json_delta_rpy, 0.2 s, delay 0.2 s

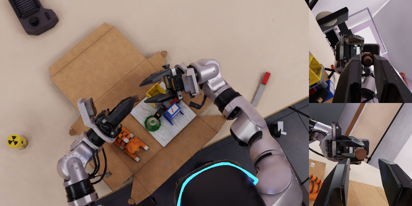R 309 4 156, -2 97 24, 88 -10 47, 36. L 304 44 159, 32 -90 29, -45 13 88, 15. Camera 123 67 918, 20 -9 -98, -41 -91 0

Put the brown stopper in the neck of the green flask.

{"right": {"position": {"x": 0.5, "y": 3.2, "z": 1.0}, "rotation": {"roll": -0.1, "pitch": 0.2, "yaw": 0.1}, "grip": 0.37}, "left": {"position": {"x": 0.1, "y": 0.0, "z": 0.3}, "grip": 0.00}}
